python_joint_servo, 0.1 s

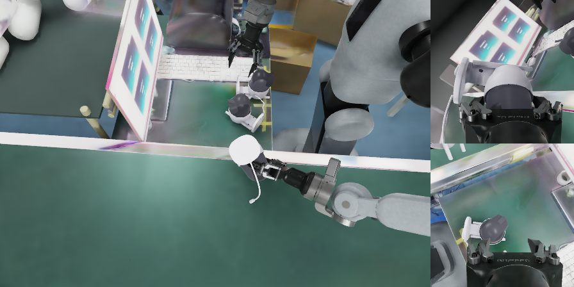R joints -111 -73 63 125 123 -23 9, 364 -48 227, 21 22 -95, 89 -45 9, 71. L joints -40 41 133 -123 19 -19 -19, 329 258 205, 88 -44 -16, -39 -50 -77, 86. Camera 399 600 947, 3 -46 -89, -100 -7 0
right.servo_j([-1.931, -1.278, 1.107, 2.184, 2.143, -0.405, 0.161])
right.gripper.move(0.071)
left.servo_j([-0.690, 0.709, 2.313, -2.145, 0.326, -0.336, -0.328])
left.gripper.move(0.086)

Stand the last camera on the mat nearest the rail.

right.gripper.move(0.070)
left.servo_j([-0.716, 0.668, 2.302, -2.121, 0.441, -0.346, -0.332])
left.gripper.move(0.070)
